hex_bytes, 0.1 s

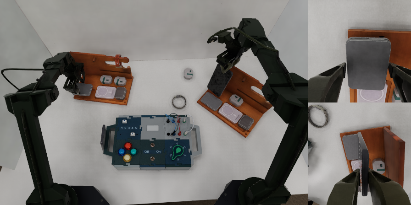R 281 666 491, -6 100 -7, 78 9 62, 9. L -369 814 502, 0 100 -6, 11 6 99, 62. Camera 871, -2 89 46, 100 2 0

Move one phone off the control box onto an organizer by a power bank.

7E684580B8117EF7BCFFF7FE80381280080080041A
